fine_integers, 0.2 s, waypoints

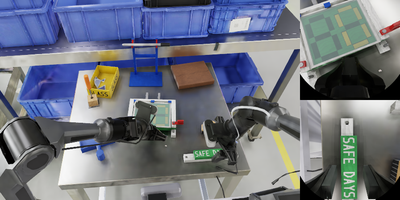R 189 -204 31, 2 31 -95, 100 -2 2, 45. L 292 -6 28, 52 -30 -80, -50 -87 0, 0. Camera -196 19 736, 67 -4 -75, -7 -100 -2
18904,-20416,3101,-20786,-20465,-3439,4451,29216,-647,2760,27419,-7361,9046,0

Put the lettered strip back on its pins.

18890,-20415,3076,-20786,-20463,-3436,0,29216,-646,2760,27419,-7361,9046,0
